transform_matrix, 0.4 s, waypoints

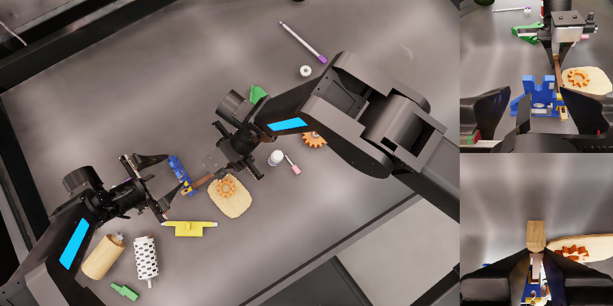R 403 -33 24, -3 51 -86, -100 -2 2, 13. L 451 83 88, -1 -87 -50, -100 1 -1, 71. Camera 298 22 767, 16 -11 -98, -58 -81 -1
right matrix: 0.006 -1.000 -0.031 0.403 -0.860 -0.021 0.510 -0.033 -0.511 0.023 -0.859 0.024; gripper: 0.013
left matrix: -0.015 -1.000 -0.005 0.451 -0.499 0.012 -0.867 0.083 0.867 -0.011 -0.499 0.088; gripper: 0.071

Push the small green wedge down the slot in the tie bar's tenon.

right matrix: 0.005 -0.999 -0.031 0.403 -0.861 -0.020 0.508 -0.034 -0.509 0.025 -0.861 0.023; gripper: 0.000
left matrix: -0.136 -0.990 0.029 0.445 -0.569 0.054 -0.821 0.119 0.811 -0.128 -0.571 0.118; gripper: 0.052
